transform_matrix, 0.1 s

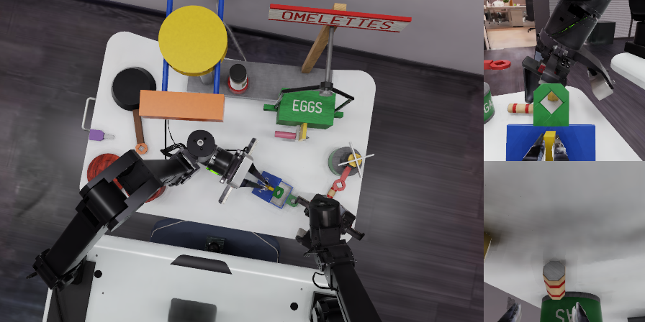R 245 -290 44, 45 -20 -87, 38 92 -2, 34. L 258 -122 93, -34 -94 -2, -94 34 0, 7. Camera 262 -67 999, 5 1 -100, 16 -99 0
right matrix: -0.808 0.381 0.450 0.245 0.325 0.924 -0.200 -0.290 -0.492 -0.016 -0.871 0.044; gripper: 0.034
left matrix: -0.005 -0.942 -0.336 0.258 -0.020 0.336 -0.942 -0.122 1.000 0.002 -0.020 0.093; gripper: 0.007

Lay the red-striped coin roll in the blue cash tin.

right matrix: -0.801 0.379 0.464 0.260 0.327 0.925 -0.191 -0.292 -0.501 -0.001 -0.865 0.024
left gripper: 0.000
